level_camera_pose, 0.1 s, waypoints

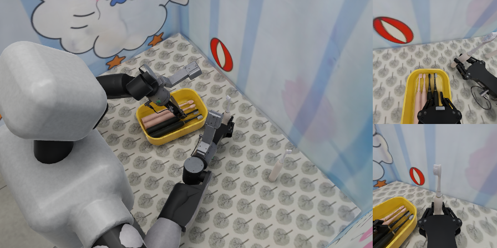R 140 1023 652, 46 21 86, 88 0 -47, 24. L -14 1032 679, 43 89 16, 44 -5 -90, 17. Camera 1118, 0 85 52, 100 0 0
R535756413546521586588500453024 L497758420543589516544495410017

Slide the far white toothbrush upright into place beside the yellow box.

R535756414545521587589501454000 L497758420544588516544495410016
